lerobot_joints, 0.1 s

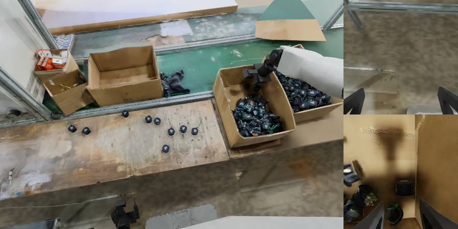R joints -62 -52 88 50 -5 3 50, 699 -511 123, 23 11 -97, 97 -5 23, 42. L joints -28 5 3 -68 4 -4 4, 261 288 -215, 69 0 -72, 1 -100 0, 89. Torso joints -155. Base. Head -12 58. Camera 167 47 837, 50 -10 -86, -21 -98 -1
{"right_j1.pos": -62.1, "right_j2.pos": -51.6, "right_j3.pos": 88.2, "right_j4.pos": 49.7, "right_j5.pos": -5.4, "right_j6.pos": 3.4, "right_j7.pos": 50.0, "right_grip.pos": 47, "left_j1.pos": -28.0, "left_j2.pos": 4.7, "left_j3.pos": 2.9, "left_j4.pos": -67.9, "left_j5.pos": 3.9, "left_j6.pos": -3.8, "left_j7.pos": 4.3, "left_grip.pos": 99, "t1.pos": -154.7, "forward.pos": 0.0, "left.pos": 0.0, "turn_left.pos": 0.0, "pan.pos": -12.1, "tilt.pos": 58.3}

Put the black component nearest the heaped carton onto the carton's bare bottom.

{"right_j1.pos": -62.4, "right_j2.pos": -54.0, "right_j3.pos": 86.0, "right_j4.pos": 52.1, "right_j5.pos": -10.4, "right_j6.pos": 1.5, "right_j7.pos": 54.3, "right_grip.pos": 46, "left_j1.pos": -28.0, "left_j2.pos": 4.7, "left_j3.pos": 2.9, "left_j4.pos": -67.9, "left_j5.pos": 3.9, "left_j6.pos": -3.8, "left_j7.pos": 4.3, "left_grip.pos": 99, "t1.pos": -154.7, "forward.pos": -0.1, "left.pos": 0.0, "turn_left.pos": 0.0, "pan.pos": -12.1, "tilt.pos": 58.3}
